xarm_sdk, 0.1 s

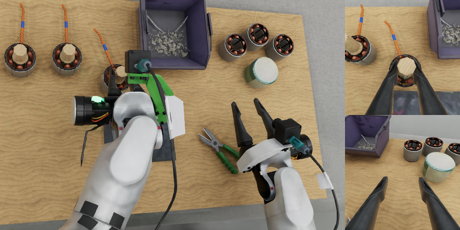R 297 -166 74, 96 12 -27, 13 -99 2, 41. L 355 53 76, 78 -2 -63, -2 -100 0, 19. Camera 161 202 712, 18 -33 -93, -10 -94 32
right.set_servo_cartesian([296.9, -166.1, 73.8, 176.5, -74.4, 10.7])
right.set_gripper_position(850)
left.set_servo_cartesian([355.5, 53.5, 76.4, 179.6, -51.2, -1.1])
left.set_gripper_position(383)

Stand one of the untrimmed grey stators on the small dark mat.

left.set_servo_cartesian([356.5, 53.4, 87.4, 179.9, -51.7, -1.3])
left.set_gripper_position(209)
